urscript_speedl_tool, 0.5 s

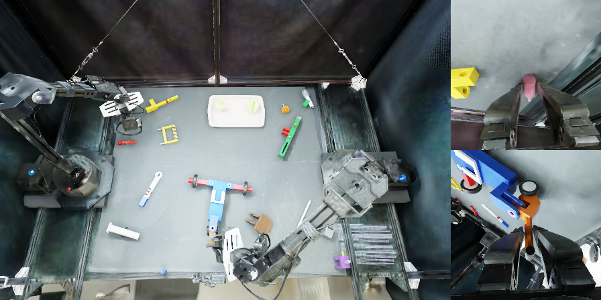R -24 897 105, -51 72 47, 6 58 -81, 11. L -374 961 606, -12 96 24, -89 0 -45, 21. Camera 974, 1 91 42, 100 -2 0

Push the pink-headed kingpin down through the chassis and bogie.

speedl(in_tool([0.000, 0.000, 0.000, 0.00, 0.00, 0.00]), a=5) # right
rq_move(255) # right
speedl(in_tool([-0.008, -0.001, -0.033, 0.00, -0.01, 0.00]), a=5) # left
rq_move(255) # left
